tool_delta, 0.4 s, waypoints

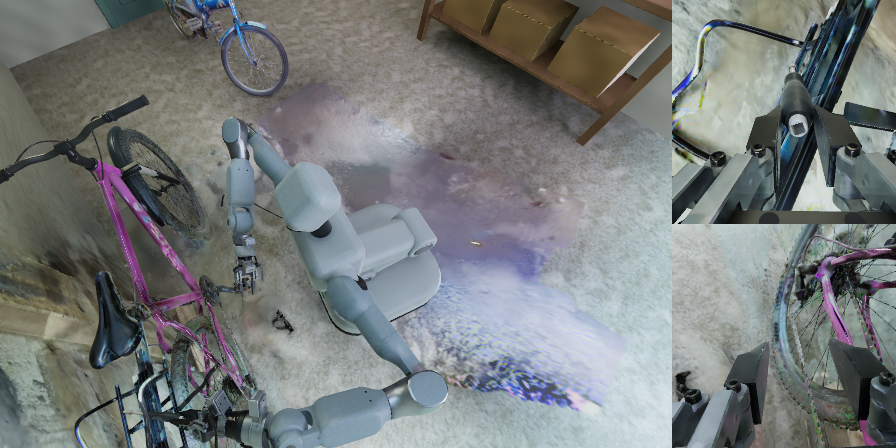R -360 1249 331, 6 55 -83, -82 -45 -36, 41. L -401 914 -73, -99 15 8, 17 78 60, 20. Camera 1700, 0 89 46, 100 0 0

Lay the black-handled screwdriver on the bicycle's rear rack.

R500500500500500500501 L501499498500500500515
